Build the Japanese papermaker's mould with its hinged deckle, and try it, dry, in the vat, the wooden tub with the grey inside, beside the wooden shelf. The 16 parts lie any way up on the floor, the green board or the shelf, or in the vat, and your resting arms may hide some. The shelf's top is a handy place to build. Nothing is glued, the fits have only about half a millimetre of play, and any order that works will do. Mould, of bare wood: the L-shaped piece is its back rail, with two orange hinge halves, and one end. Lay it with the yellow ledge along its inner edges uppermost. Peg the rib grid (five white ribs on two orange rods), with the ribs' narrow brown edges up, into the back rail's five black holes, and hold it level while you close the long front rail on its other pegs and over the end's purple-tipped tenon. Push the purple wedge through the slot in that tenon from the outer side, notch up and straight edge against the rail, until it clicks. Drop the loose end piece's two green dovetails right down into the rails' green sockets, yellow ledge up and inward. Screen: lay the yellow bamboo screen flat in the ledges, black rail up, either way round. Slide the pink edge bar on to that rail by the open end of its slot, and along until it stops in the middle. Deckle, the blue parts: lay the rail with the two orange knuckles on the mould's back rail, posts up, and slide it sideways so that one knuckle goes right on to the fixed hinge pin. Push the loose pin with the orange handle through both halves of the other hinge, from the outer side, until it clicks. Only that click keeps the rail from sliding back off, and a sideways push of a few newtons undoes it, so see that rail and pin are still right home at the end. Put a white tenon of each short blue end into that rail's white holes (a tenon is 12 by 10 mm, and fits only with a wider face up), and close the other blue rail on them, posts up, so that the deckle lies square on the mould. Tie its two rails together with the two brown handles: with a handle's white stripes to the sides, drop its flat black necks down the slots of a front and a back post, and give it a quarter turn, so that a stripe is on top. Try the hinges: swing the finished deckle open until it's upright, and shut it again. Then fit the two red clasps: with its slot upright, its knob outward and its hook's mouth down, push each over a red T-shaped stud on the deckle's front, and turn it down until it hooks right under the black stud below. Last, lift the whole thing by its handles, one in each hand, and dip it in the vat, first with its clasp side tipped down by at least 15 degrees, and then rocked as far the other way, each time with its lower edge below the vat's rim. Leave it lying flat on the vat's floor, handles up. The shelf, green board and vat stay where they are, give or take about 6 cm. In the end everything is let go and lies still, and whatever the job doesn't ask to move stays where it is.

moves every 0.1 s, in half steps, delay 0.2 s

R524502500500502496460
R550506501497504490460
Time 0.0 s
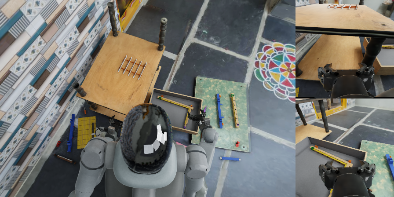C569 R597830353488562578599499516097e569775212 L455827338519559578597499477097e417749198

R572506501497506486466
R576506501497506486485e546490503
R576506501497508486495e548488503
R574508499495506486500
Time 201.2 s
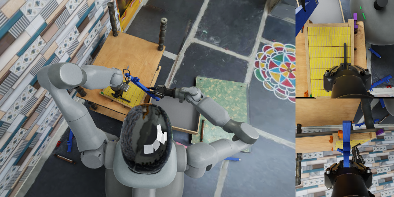C569 R502766367406525523474491404020e630730281 L457787359500600499457499410010e422637321

L498502494
L500502494
L502502494
L504502496
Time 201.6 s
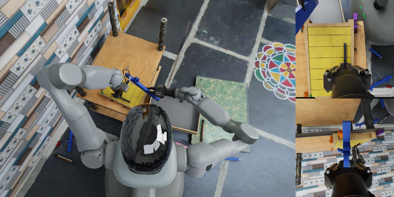C569 R502766367406525523474491404020e630730281 L456787359500600500457500410010e422637321

L506502498
L504502500
L504502502
L502502502
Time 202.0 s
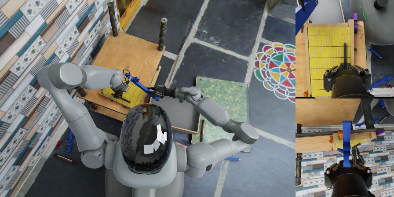C569 R502766367406525523474491404020e630730281 L457787359499600500457500410010e422637321

L500502498
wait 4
L500504498498500502491
L500508498
L500508498
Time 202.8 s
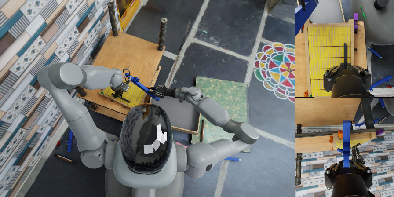C569 R502766367406525523474491404020e630730281 L457787359499600500457499410010e422637321

L500500500
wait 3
L500500500500500500514
L500500500500500500514
L500500500500500500512
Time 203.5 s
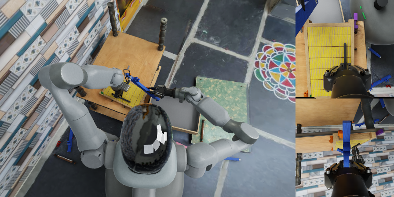C569 R502766367406525523474491404020e630730281 L457787359499600499457499410011e423637321

L502502502502500500506
L502502502
L502502504
L502502504
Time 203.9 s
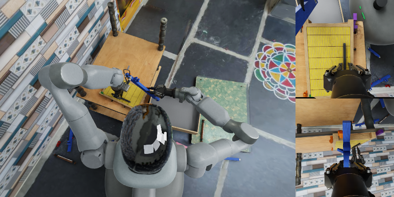C569 R502766367406525523474491404020e630730281 L456787359498600499457498410021e423636320

L502480504
L502456504
L495446516508498494500
L488450531513496487500
R496490506496500494490 L473472546519492483478
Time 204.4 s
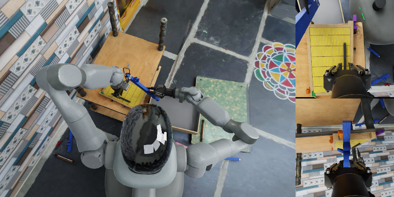C569 R502766367406525523474491404020e630729282 L456780360500600501457501410023e419635316

R493478512493500488490 L470490556525490478478
R478462525493500480490 L465502550525490476487e408530466
R466460532492500472490 L467502548525490476500e410536464
R450464537492500470490 L467506548525488478500
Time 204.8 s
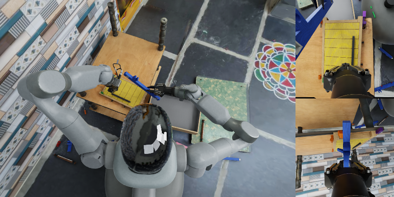C569 R501765369408533522473488405020e629728285 L451776370512598516463519409000e408635309

R440478540492500470490 L467510546525488478500
R457490525495500484490 L481510523513494487500
R457500523495502482490 L492530505504498496500
R452516533492504470490e445458584 L500546504
